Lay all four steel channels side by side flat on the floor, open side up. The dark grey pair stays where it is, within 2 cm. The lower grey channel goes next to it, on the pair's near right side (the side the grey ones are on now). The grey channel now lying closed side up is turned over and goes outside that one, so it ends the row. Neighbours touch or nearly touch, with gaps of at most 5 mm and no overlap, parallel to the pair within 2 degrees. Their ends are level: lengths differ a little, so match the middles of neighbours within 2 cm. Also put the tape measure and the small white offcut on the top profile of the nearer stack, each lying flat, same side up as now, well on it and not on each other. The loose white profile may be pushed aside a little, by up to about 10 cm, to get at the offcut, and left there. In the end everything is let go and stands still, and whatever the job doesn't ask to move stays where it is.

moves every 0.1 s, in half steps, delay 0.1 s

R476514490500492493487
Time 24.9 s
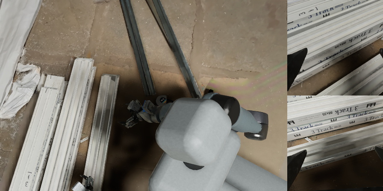C566 R464904410423560524532503595101e611846371 L415905327434556549562504578102e535850231

R451526478498486487487
R445520480500486490490
R446522479499486488484
R443532474497484485486e435520560
R445522480499486488490e440514564
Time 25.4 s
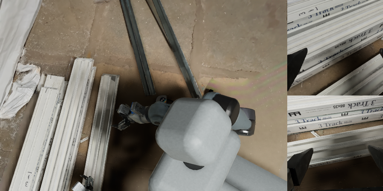C566 R453911405428568514521501598081e600852379 L415905327434556549562504578102e535850231

R447526483501484487483
R442532477500484486486
R443528481501484487490
R447530483504482485483e408464620
R444532478501482484485e396460606
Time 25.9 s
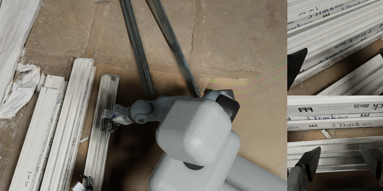C566 R439918398435576504508501600059e580851400 L415905327434556549562504578102e535850231

R442528487503484486490
R447536490503484486481
R448546488503482483483e389460550
R449546487500482483489e383456542
R449548497502488489495
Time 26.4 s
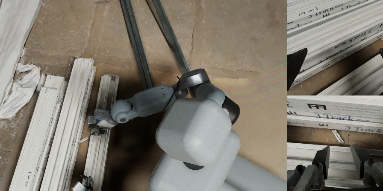C566 R425928392447584494492502600032e555842417 L415905327434556549562504578102e535850231

R457554501504496495500
R469556497
R480540499e455484502
R485530503e460478509
R487528509
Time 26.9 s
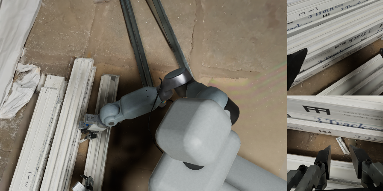C566 R416939390450586493489502599029e538840417 L415905327434556549562504578102e535850231

R490530502
R491524501
R491518501e477488502
R493514500e475484505
R492512503
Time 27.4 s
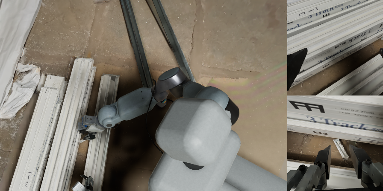C566 R414945391450586493489502599029e533838416 L415905327434556549562504578102e535850231

R492514503
R493514500
R494510499
R497504499e488490504
Re492490506
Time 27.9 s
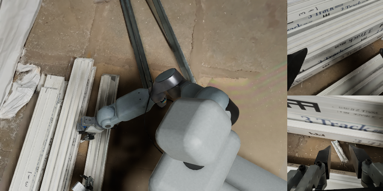C566 R412948391450586493489502599029e530838415 L415905327434556549562504578102e535850231

hold
hold
hold
hold
hold
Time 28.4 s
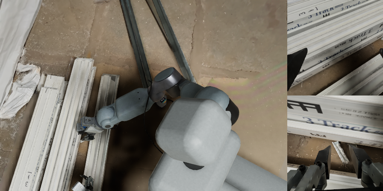C566 R412948391450586493489501599029e528837416 L415905327434556549562504578102e535850231

R497504499
R496510498
R493512493
R492512491
R495514493e481492496
R498516497e482492498
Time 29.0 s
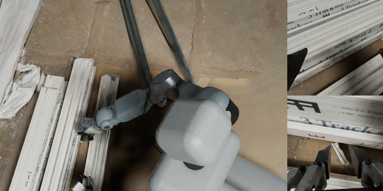C566 R411950391450586493489502599029e527837414 L415905327434556549562504578102e535850231

R498510501
R499510498
R499512496
R499512496
R501514494
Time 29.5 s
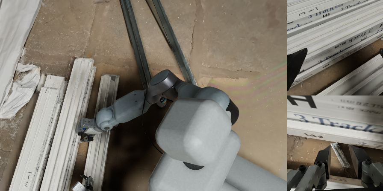C566 R411953391450586494489501599029e524837413 L415905327434556549562504578102e535850231

R501516494
R503514493
R502510496
R501506494e490494500
R500506493e488494501
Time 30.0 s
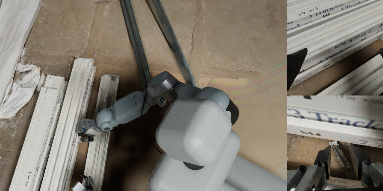C566 R411956391450586494489501599029e523837412 L415905327434556549562504578102e535850231

R498504497
R498504497
R498504497
R499504496
R501504494
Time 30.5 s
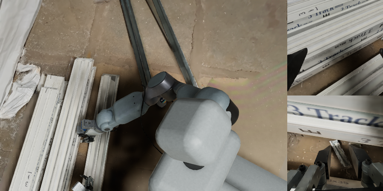C566 R411957391450586494489501599029e522837411 L415905327434556549562504578102e535850231

R500506493
R500506493
R503508493
R500500500
hold
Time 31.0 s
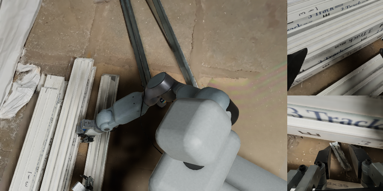C566 R410957391449586494489501599029e521837411 L415905327434556549562504578102e535850231

hold
hold
R501500497
R501498497
R499498498501500502470
R500498500501500502470
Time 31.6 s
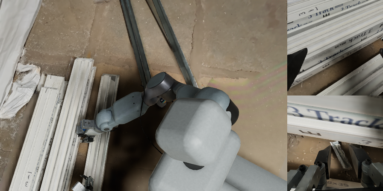C566 R410957391450586493489501599023e521837411 L415905327434556549562504578102e535850231

R500500500500500500482
R501502502500500500489
R500500500500500500489
R500500500500500500489
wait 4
R506500498
R513498498
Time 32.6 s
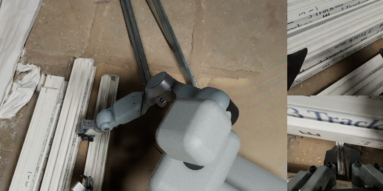C566 R410957391450586494489501599011e522837411 L415905327434556549562504578102e535850231

R514496500
R510492498
R505482497
R502474499
R500458500
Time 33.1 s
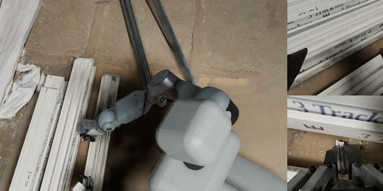C566 R413955391450586494489501599011e525836414 L415905327434556549562504578102e535850231

R496444501
R494428499499506503490
R495416496499510503490
R494412492498510501490
R493412490498510501490e508468533
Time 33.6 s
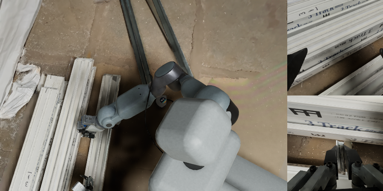C566 R414940392450587497494500600011e529832421 L415905327434556549562504578102e535850231

R491412494499510503490e502466530
R489414498499510503490
R464442501499512503490
R437466507499516503490
R434488510500516500490e438486477
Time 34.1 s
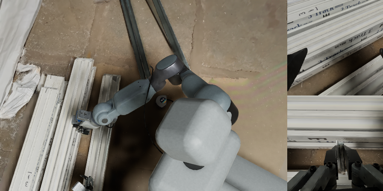C566 R409922392449586502506501600011e529827425 L415905327434556549562504578102e535850231

R443498516501512502490e439478482
R456500521503508501490
R470510513502506499490
R473514507500506500490
R477512506
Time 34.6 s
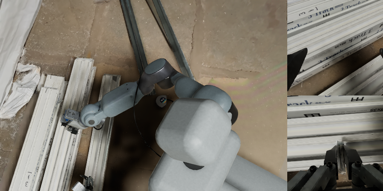C566 R398923394450586506514501599011e517825420 L415905327434556549562504578102e535850231

R483510507500504500490e473484492
R486506505e473480497
R489506505
R494510502
R497512502
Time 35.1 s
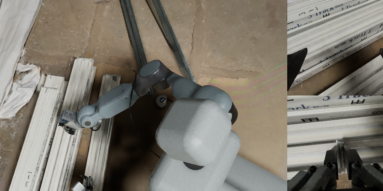C566 R394926395450586507517501599011e512823417 L415905327434556549562504578102e535850231

R497514499
R499512498e489490498
R501504497500500500517e490488500
R499500498502500499517
R499500498500500500514
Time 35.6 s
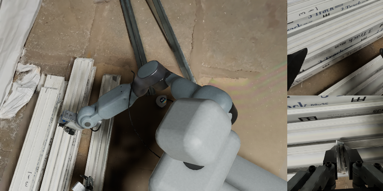C566 R394928395450586508517501599018e511823417 L415905327434556549562504578102e535850231

hold
hold
hold
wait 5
R503470501
R507440503
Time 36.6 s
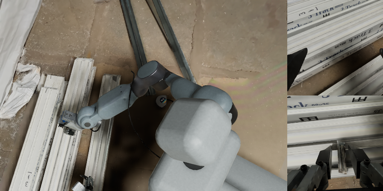C566 R394927395450586508517501599026e512822417 L415905327434556549562504578102e535850231

R525442512501510502517
R547464516499518503517
R552484508498516501511
R556492510500516500521
R561494514498518501519e542504522
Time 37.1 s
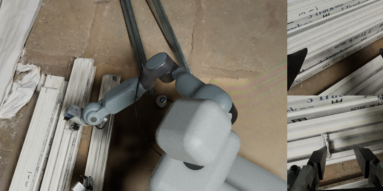C566 R403917401450586515529500596045e520820425 L415905327434556549562504578102e535850231

R567500519498518501513
R567502519500518500521
R569504515500518500519
R569504518500518500512
R543504509499512498500
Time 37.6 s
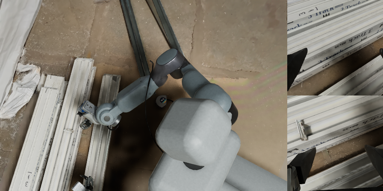C566 R420917409453585524545500589077e531821430 L415905327434556549562504578102e535850231

R541504510500512500508
R554502518499518503508
R573510525500522500505e554518504
R547506511499514498500e536516499
R546508510497514499500
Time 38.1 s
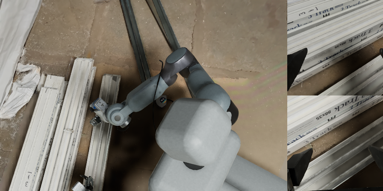C566 R434918415457584531558500582086e541823432 L415905327434556549562504578102e535850231

R556506522501520502500
R572514526502524499500
R546510510500514500500
R546508514500514500500
R559510522500520500500
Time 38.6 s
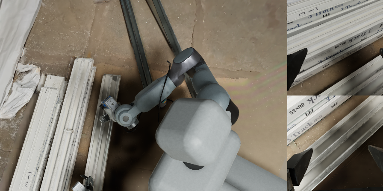C566 R446920420461584538570500571086e549825433 L415905327434556549562504578102e535850231

R572514526500522500500
R548510513500514500500
R549510515500514500500
R558510521500518500500
R573514527501522497500
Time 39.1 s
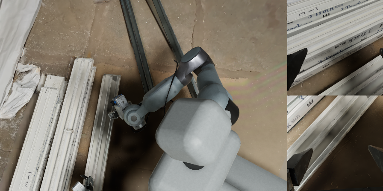C566 R461922427467583545581500559086e557825434 L415905327434556549562504578102e535850231

R546510514500514500500e531506496
R546510514500514500500e534504496
R561512521500520500500
R570514527500522500500
R547510516500514500500
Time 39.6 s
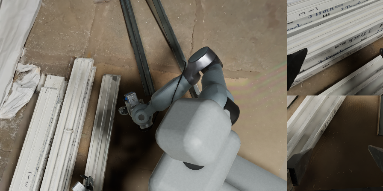C566 R476924433475583550590500545086e565824434 L415905327434556549562504578102e535850231

R547510516500514500500
R559510522500520500500
R573514527500522500500
R547510516500514500500
R546516514499514498500
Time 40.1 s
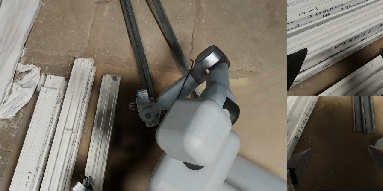C566 R490927440482582554595501530086e573823434 L415905327434556549562504578102e535850231

R555520520500520500500
R568526528502522499500
R546520517500514500500e530510487
R543524516500512500500e535512483
R554532518500514500500
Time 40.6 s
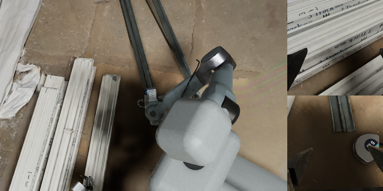C566 R503931445490582556599502516086e578823433 L415905327434556549562504578102e535850231

R562536523500514500500
R544526518500510500500
R534524513501508497500e523514481
R527524511500506500500e524518478
R529526507499506498500
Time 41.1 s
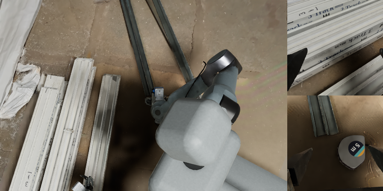C566 R513938450494582558600502507086e584824430 L415905327434556549562504578102e535850231

R523522506
R515516504500504500500
R516514501e518516480
R513512501e521518478
R513514498498504501500
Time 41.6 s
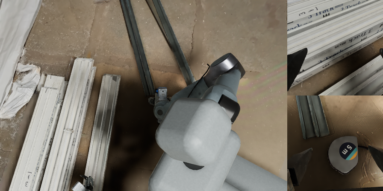C566 R518942452496581558600502504086e588827427 L415905327434556549562504578102e535850231

R511512502
R513512501500504500500
R509508499e508512487
R502506496e508510487
R504504495
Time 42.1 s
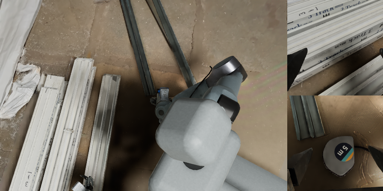C566 R520944452497581558600502502086e590828424 L415905327434556549562504578102e535850231

R503502498
R503502498
R503502498
R503502498
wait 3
R499506498
R496512498
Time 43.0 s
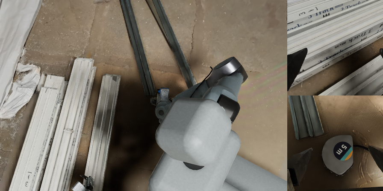C566 R521945452497581558600502502086e590829423 L415905327434556549562504578102e535850231

R496510498
R496510501
R494512502e508518480
R496510501e511520478
R502512499
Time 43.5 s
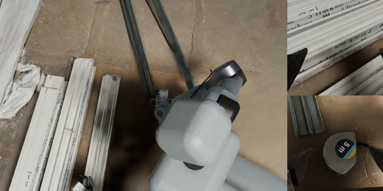C566 R520948451497581558600502502086e590832421 L415905327434556549562504578102e535850231

R498512501
R496510501
R497510502
R497512502e505516482
R496510501e508516480
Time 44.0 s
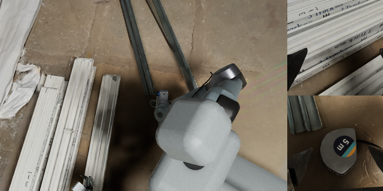C566 R520951451498581558600502502086e590835418 L415905327434556549562504578102e535850231

R500512500
R499512503
R499510503
R498510501
R497512499
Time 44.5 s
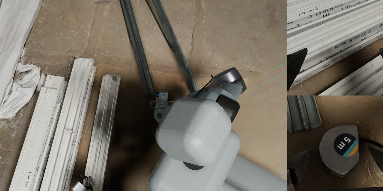C566 R520953451498582558600502501086e591837415 L415905327434556549562504578102e535850231

R496510501e505512482
R497504502500498500460e507510485
R501502502500500500460
R499500503500500500460
R498500501500500500460
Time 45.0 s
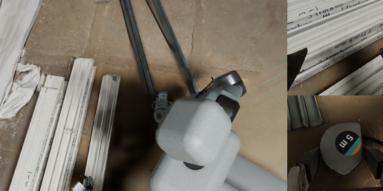C566 R520955451498582558600502502063e591839413 L415905327434556549562504578102e535850231

R498500501500500500460
R500500500500500500460
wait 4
R500478500
R500456500
R482434503501496502490
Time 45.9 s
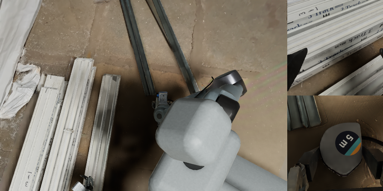C566 R520953451498582557600501502063e592838414 L415905327434556549562504578102e535850231

R468426500499492503490
R441430499499478503490e508478519
R419438503502466503490e501480519
R421450502502466503490
R428456501501468502490
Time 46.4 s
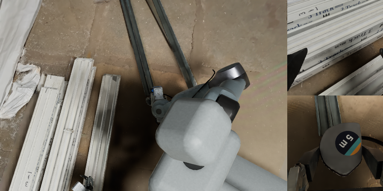C566 R508938450488582556598501519063e593832419 L415905327434556549562504578102e535850231

R440464501499474503490
R438464502499474503490
R435462504501472502490
R437464505502476503490
R439466503501476502490
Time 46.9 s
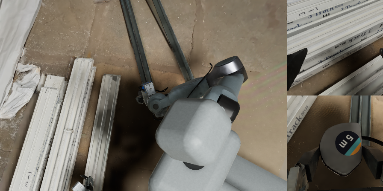C566 R492930450474582551590501543063e591828424 L415905327434556549562504578102e535850231

R434466500501472502490
R436466503502474503490e489496508
R437472505501474502490e487498506
R432472504501474502490
R434472507502478503490
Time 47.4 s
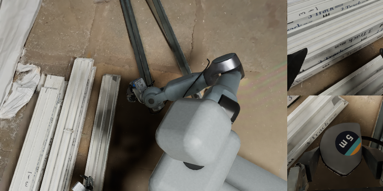C566 R477924449463582543577501564063e587826427 L415905327434556549562504578102e535850231

R433478502499476503490
R430482500500474500490
R429478506501476502490
R426482503501478502490
R427486504501478502490
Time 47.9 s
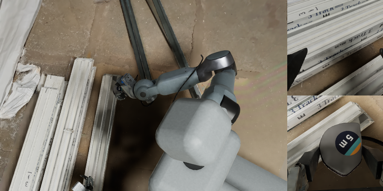C566 R459919448454582534561502579063e580826430 L415905327434556549562504578102e535850231

R423486502499476503490
R454488508501488502490
R454492508503488501490
R437496500503480501490
R426492503499480503490
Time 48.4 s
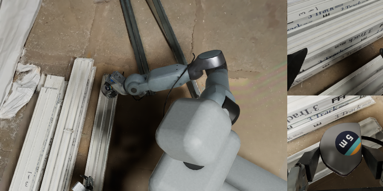C566 R444918447449582526546501589063e570827431 L415905327434556549562504578102e535850231

R429494506501480502490e441486514
R428498509503480501490e435482516
R434498507501482502490
R434498507500482500490
R431500506502480499490
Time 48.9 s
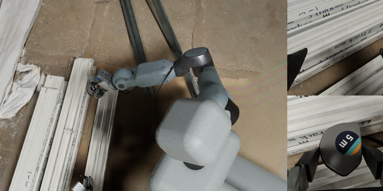C566 R426918446444582515529502596063e556825433 L415905327434556549562504578102e535850231

R437496507501484502490
R440498508501484502490e436474506
R438500509502482499490e427468504
R441494509503484501490
R454504510501488502490
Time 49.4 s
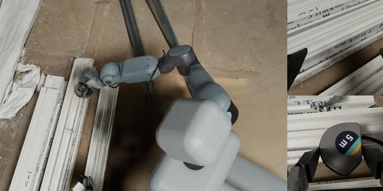C566 R410919445443582505512502599063e540821433 L415905327434556549562504578102e535850231

R467516508500492500490
R471514508502494499490
R474508508501494502490
R477506506
R487508506e476488497
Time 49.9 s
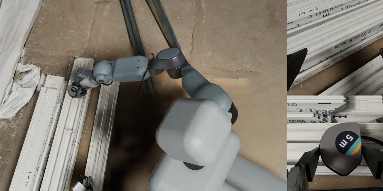C566 R402922446443582501505502600063e529821430 L415905327434556549562504578102e535850231

R490508502e479488498
R491508504
R491508501
R490508500
R493504500
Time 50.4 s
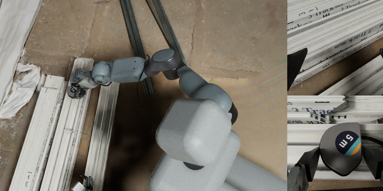C566 R400925446442582501505502600063e525820428 L415905327434556549562504578102e535850231

R497500499500498500522
R499500498500498500522
R499500498500498500519
R499498498501498502506
hold
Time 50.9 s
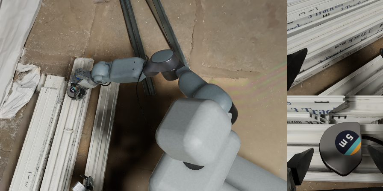C566 R400926446442582501504502600083e524820427 L415905327434556549562504578102e535850231

hold
hold
hold
hold
hold
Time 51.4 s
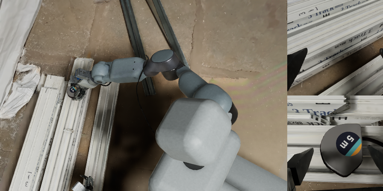C566 R400925446442581501504502600083e525820428 L415905327434556549562504578102e535850231

hold
R507466500
R513432501
R519438496500482500494
R524464486501466497494
R547492494503462493490
R554496501503462493493
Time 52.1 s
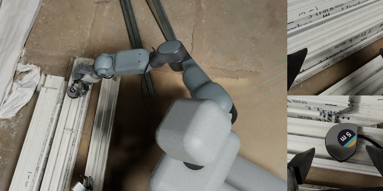C566 R406916445444583493488501599078e531813435 L415905327434556549562504578102e535850231

R556498503503464493489
R554498504504464495492
R556498503501464494489
R558500503503464493493
R557500504504464495490
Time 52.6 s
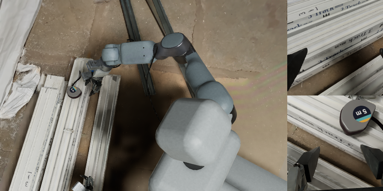C566 R422916443454586476454500589063e534806439 L415905327434556549562504578102e535850231

R557500504501464494493
R559502505503464493489
R559502508504464495492
R561502504504464495490
R565504506505464494494
